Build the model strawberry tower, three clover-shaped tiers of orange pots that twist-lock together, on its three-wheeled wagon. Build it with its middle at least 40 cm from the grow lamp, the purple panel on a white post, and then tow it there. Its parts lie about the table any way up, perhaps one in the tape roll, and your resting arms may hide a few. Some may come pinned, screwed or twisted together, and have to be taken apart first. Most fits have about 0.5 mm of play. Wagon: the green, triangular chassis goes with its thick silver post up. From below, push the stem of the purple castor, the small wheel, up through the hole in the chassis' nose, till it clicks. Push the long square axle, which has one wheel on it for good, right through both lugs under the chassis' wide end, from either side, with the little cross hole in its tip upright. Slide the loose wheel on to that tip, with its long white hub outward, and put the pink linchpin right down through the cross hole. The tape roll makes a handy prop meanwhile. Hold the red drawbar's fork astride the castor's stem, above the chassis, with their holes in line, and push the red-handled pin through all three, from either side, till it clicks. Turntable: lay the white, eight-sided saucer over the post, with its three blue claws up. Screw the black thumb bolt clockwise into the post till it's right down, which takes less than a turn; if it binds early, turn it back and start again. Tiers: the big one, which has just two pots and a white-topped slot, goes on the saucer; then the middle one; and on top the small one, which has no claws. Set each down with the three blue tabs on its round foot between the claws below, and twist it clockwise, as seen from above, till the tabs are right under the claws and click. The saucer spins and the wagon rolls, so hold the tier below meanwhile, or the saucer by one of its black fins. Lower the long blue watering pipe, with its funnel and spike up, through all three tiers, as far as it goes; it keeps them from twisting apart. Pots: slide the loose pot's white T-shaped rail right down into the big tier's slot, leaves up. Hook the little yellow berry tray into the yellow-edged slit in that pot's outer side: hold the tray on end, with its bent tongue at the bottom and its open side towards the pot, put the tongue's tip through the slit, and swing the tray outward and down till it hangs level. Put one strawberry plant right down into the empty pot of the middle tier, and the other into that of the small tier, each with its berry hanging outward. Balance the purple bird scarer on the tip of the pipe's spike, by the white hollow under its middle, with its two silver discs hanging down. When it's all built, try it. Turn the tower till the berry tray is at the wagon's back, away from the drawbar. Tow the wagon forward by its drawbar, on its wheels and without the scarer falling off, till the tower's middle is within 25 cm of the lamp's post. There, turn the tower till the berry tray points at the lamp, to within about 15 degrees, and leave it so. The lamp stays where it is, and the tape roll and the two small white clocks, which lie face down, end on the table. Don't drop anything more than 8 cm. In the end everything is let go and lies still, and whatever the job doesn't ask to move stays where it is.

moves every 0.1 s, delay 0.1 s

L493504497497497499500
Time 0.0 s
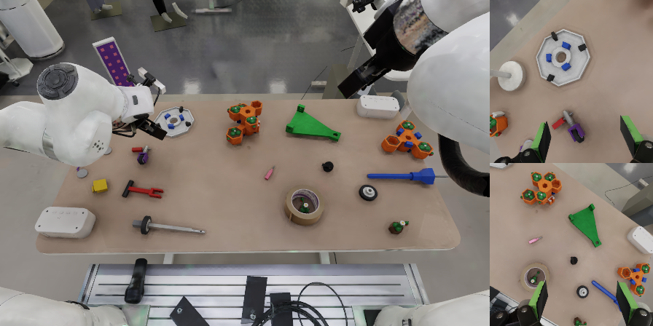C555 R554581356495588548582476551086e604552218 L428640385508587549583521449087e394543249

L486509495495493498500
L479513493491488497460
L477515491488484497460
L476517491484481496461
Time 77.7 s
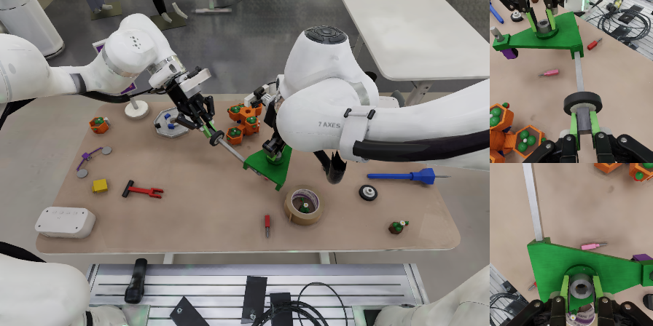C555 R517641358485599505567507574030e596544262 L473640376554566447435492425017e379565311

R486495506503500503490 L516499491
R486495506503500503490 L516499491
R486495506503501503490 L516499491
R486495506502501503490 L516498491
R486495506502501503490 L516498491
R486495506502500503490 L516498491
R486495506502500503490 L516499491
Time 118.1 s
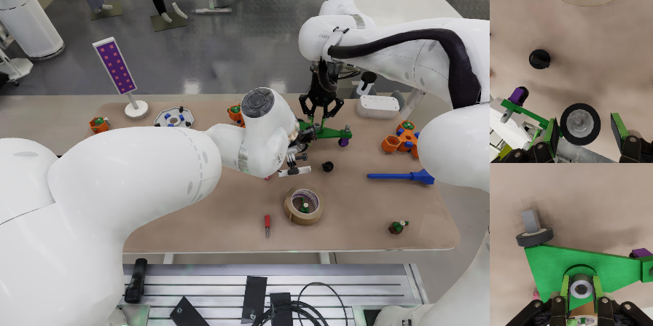C555 R556657397498593463596491472030e586567309 L539658377541585533410544497068e443561275

R498498500
R498498500
R499499500
hold
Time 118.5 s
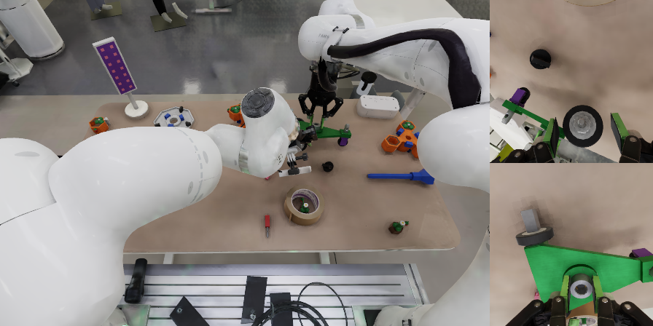C555 R556657397498593463595491472030e586567309 L539658377541585533410544497068e442560275

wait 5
L494487495
L488474490
L477470480498505505463
L471476475497510509463
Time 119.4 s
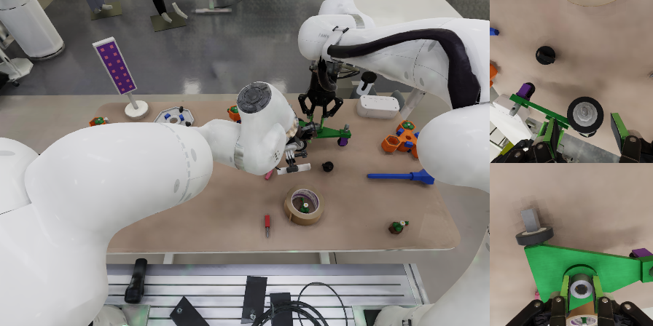C555 R555657397498593463595491472030e586567309 L535650374541586532410543500065e437556274

L468492476497515513466
L468502475498519515475
L469513476499521516484
L472514478501521515494
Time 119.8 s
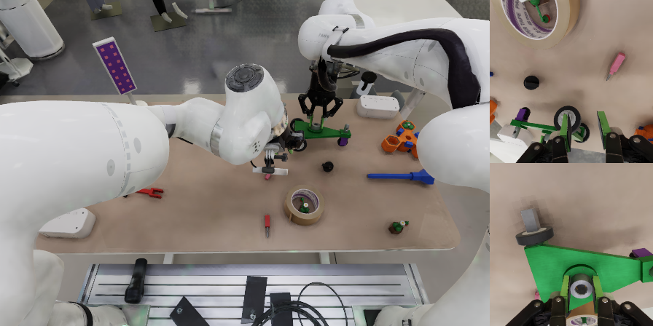C555 R555657397498593463595491472030e586567309 L523650364529594520406524524030e426550272

L475518482503519514500e484494502
L477520485505517513500e487496502
L484522491506513510500
L490523495505510508500
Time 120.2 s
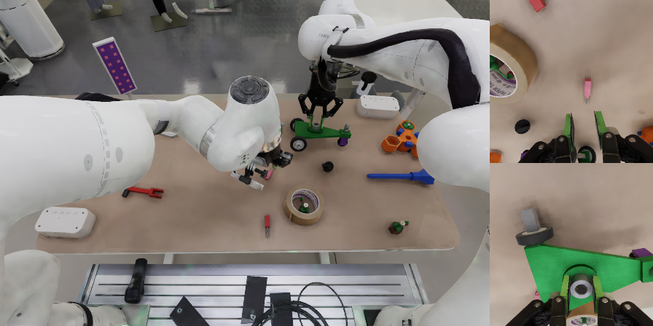C555 R555657397498593463595491472030e586567309 L514658359516597520412505548030e423549273

L498522500503505504500
L500519504501502502500
L501509503
L500503501
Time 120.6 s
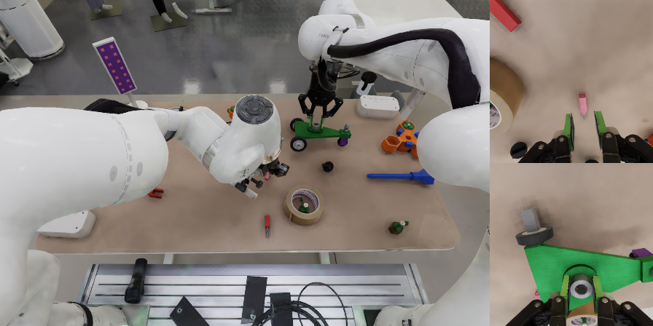C555 R555657397498593463595491472030e586567309 L513666359513597522415500552030e426550273

hold
L499500498
L498500499
Le495499503
hold
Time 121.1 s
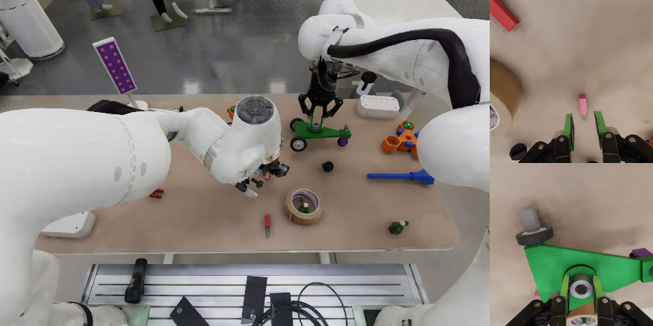C555 R555657397498593463595491472030e586567309 L513665359514597522415500553030e427551273

hold
hold
L501501498
hold
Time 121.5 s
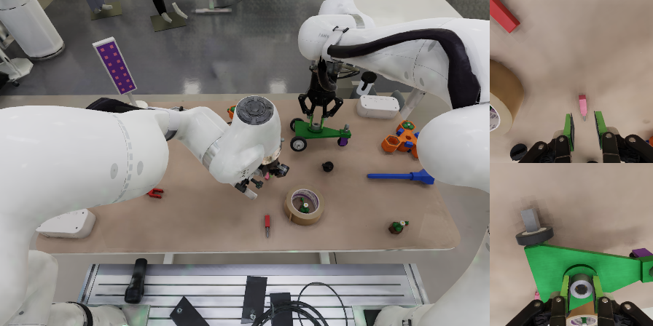C555 R555657397498593463595491472030e586567309 L513665359513597522415500553030e426551274

hold
hold
hold
hold
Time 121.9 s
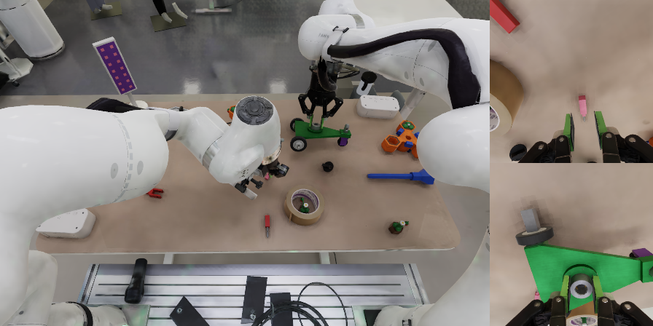C555 R555657397498593463595491472030e586567309 L513665359513597522415500552030e426551274

hold
L501506503501500500500
L502512505502501499500
L502512504
L501510502
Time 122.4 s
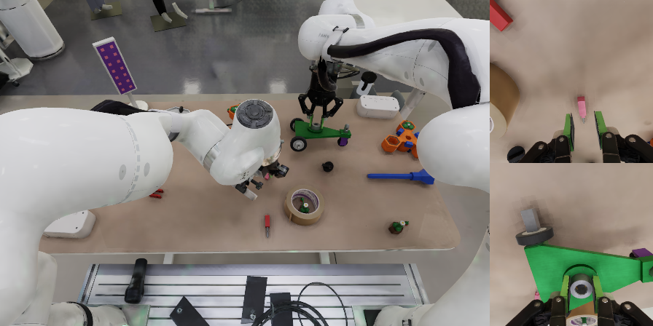C555 R555657397498593463595491472030e586567309 L514669360514596524415499553030e428552275

L501507502
L502510503e501503510
L503510502e500503511
L501504503
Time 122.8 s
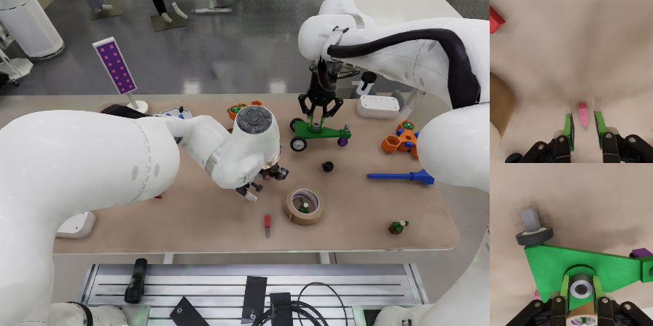C555 R555657397498593463595491472030e586567309 L514672361514596523415500553030e429553276

L500503502
L503506500
L502509502
L502507502e499502508
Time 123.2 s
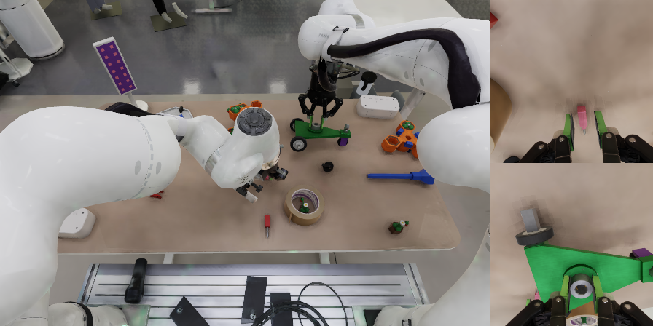C555 R555657397498593463595491472030e586567309 L514674361514596523415500553030e429553278

L501502501e496500507
L499499502
hold
L501501497
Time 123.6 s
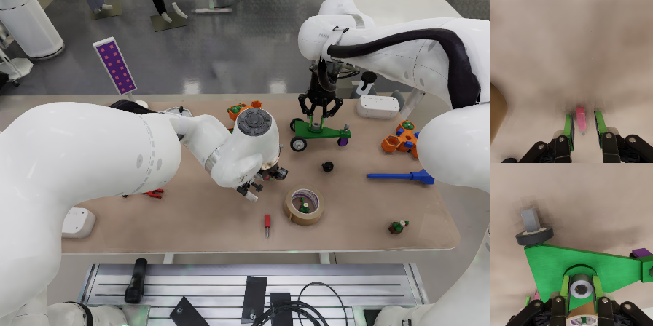C555 R555657397498593463595491472030e586567309 L515675362515596523415500553030e429554280

hold
hold
hold
L500500499501501500469
L500500500501501500469
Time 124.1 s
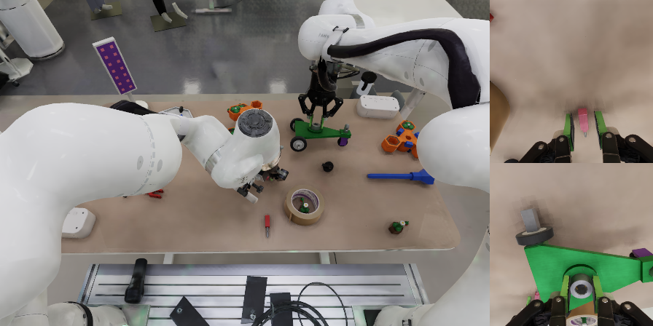C555 R555657397498593463595491472030e586567309 L515675361514596523416500553029e429554280

L500500500501500500472
L499500501500500500481
L500500500500500500490
L500500500500500500490
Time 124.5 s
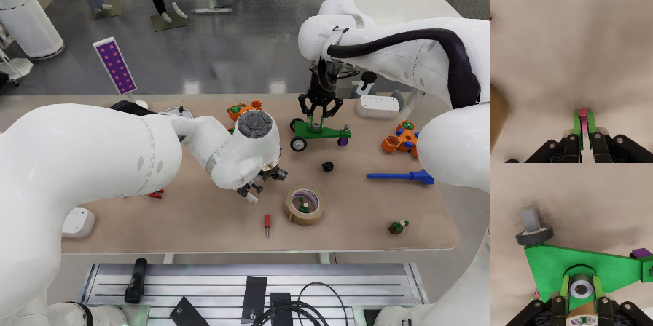C555 R555657397498593463595491472030e586567309 L515675362515596524416500554010e428553279

L500500500500500500490
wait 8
L500484500
L500469500
L494460501500488498490
L488464502499477496490
L483473503500472495490
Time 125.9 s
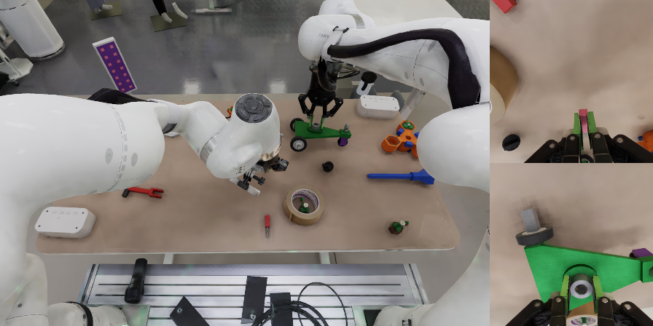C555 R555657397498593463595491472030e586567309 L513661363514596526408503539010e422550277

L479475504500470494490
L477479505501469493490
L478482504502469492490
L479484504502469491490
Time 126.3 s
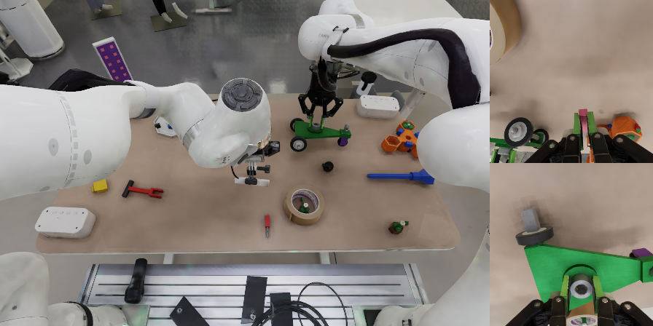C555 R555657397498593463595491472030e586567309 L504651365511594532401514494010e413546274

L479485504503468490490
L482484506503469489490
L485483507503469489490
L494482510503469488490
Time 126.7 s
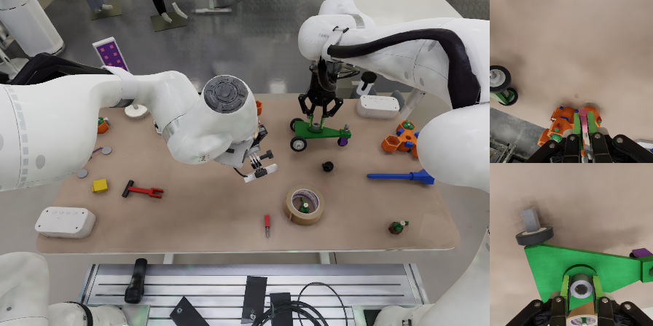C555 R555657397498593463595491472030e586567309 L496644368510591540418530451010e406545271

L501482511504469487490
L513487511504470486490
L517492511504470486490
L522495510505471485490
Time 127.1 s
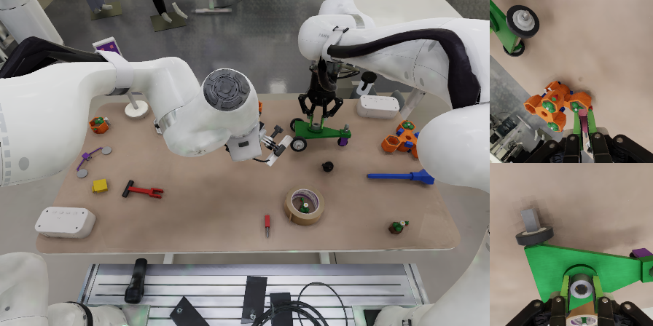C555 R555657397498593463595491472030e586567309 L499638372508587548456546423010e407545271

L523496509505471484490
L522497508505472482490
L522498509505472481490
L524498507506473481490
